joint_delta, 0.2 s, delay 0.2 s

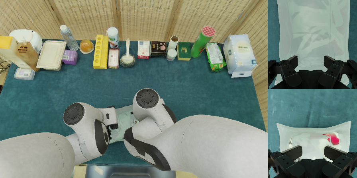R joints 11 12 14 -149 -9 161 65, 389 -57 47, 0 0 -100, -97 -23 0, 55. L joints -13 6 -14 -160 -47 171 52, 355 102 47, 5 -19 -98, -97 -23 -1, 48. Camera 231 -11 852, 36 -1 -93, 2 -100 1

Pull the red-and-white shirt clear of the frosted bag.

L538478508470459490585501
